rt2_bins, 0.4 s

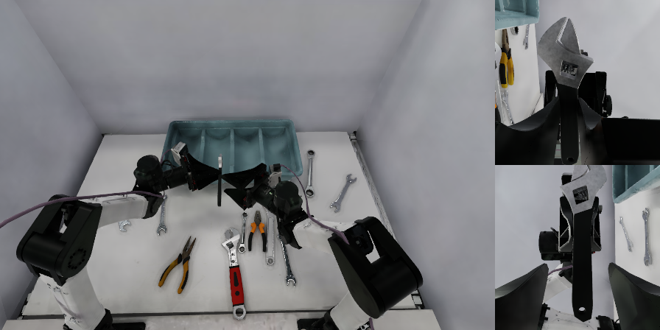R 356 -20 197, 65 76 -2, -3 0 -100, 69. L 397 17 189, 39 -92 -3, 5 -2 100, 21. Camera -52 -66 799, 62 -2 -79, -2 -100 0

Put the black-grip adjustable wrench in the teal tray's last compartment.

0 127 140 128 128 128 127 177 128 129 127 128 128 129 255
